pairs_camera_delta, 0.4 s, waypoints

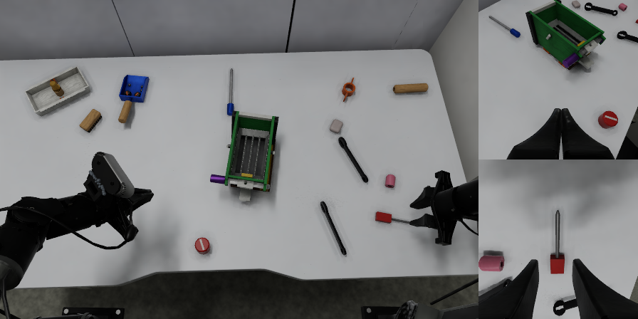R 376 116 813, -28 33 90, -19 90 -39, 31. L -177 69 726, 63 -10 77, 60 69 -40, 0. Camera 853, -1 -40 -92

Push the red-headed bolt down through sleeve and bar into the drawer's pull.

R: position x=-1 y=+2 z=+2 rotation rx=-0.4 ry=-0.1 rz=+0.1 grip=-1 | L: position x=+1 y=-2 z=-3 rotation rx=+0.8 ry=+0.6 rz=-0.4
